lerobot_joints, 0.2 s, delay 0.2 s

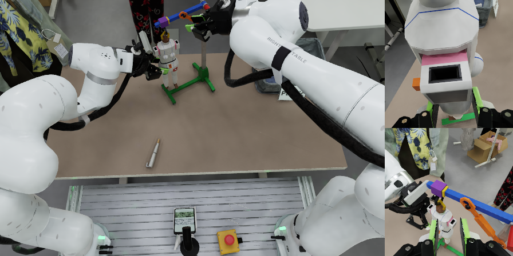R joints 53 -14 -17 -117 48 154 -61, 552 -27 436, 47 75 -46, 86 -51 3, 34. L joints -10 1 -8 -123 -77 140 110, 582 85 204, 30 -79 -53, -94 -35 -1, 48. Camera -140 -8 1093, 45 -1 -89, -4 -100 -1
{"right_j1.pos": 53.1, "right_j2.pos": -14.2, "right_j3.pos": -17.4, "right_j4.pos": -116.8, "right_j5.pos": 48.3, "right_j6.pos": 154.2, "right_j7.pos": -60.9, "right_grip.pos": 39, "left_j1.pos": -9.7, "left_j2.pos": 1.4, "left_j3.pos": -7.7, "left_j4.pos": -122.6, "left_j5.pos": -77.0, "left_j6.pos": 139.9, "left_j7.pos": 110.2, "left_grip.pos": 55}

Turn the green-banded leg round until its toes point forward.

{"right_j1.pos": 53.1, "right_j2.pos": -14.2, "right_j3.pos": -17.4, "right_j4.pos": -116.8, "right_j5.pos": 48.3, "right_j6.pos": 154.2, "right_j7.pos": -60.9, "right_grip.pos": 39, "left_j1.pos": -7.1, "left_j2.pos": 7.1, "left_j3.pos": -5.4, "left_j4.pos": -114.3, "left_j5.pos": -67.2, "left_j6.pos": 124.5, "left_j7.pos": 111.3, "left_grip.pos": 9}
